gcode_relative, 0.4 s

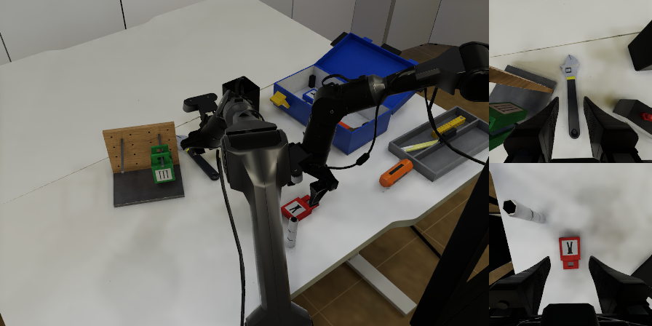R 282 27 64, 1 17 -99, 100 0 1, 64. L 536 132 58, 56 9 -82, -2 -99 -12, 40. Camera -230 524 803, 61 -41 -68, -56 -83 0

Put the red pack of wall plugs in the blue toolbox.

T1 G91 G1 X1.3 Y-0.4 Z0.7 A0.0 B0.0 C0.0 S64.8
T2 G91 G1 X0.0 Y0.0 Z0.0 A0.0 B0.0 C0.0 S39.7
